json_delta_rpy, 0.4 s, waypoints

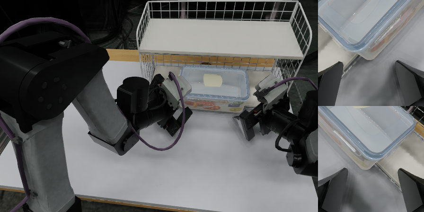R 371 -156 40, 77 60 -22, 64 -72 26, 87. L 368 41 35, 73 -61 -31, -68 -68 -28, 86. Camera -78 -2 563, 64 14 -76, 14 -99 -6

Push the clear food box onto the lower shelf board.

{"right": {"position": {"x": -37.5, "y": -43.1, "z": 20.3}, "rotation": {"roll": 6.6, "pitch": 7.2, "yaw": -22.6}}, "left": {"position": {"x": -24.2, "y": 0.4, "z": 26.6}, "rotation": {"roll": -9.1, "pitch": 3.3, "yaw": 28.4}}}
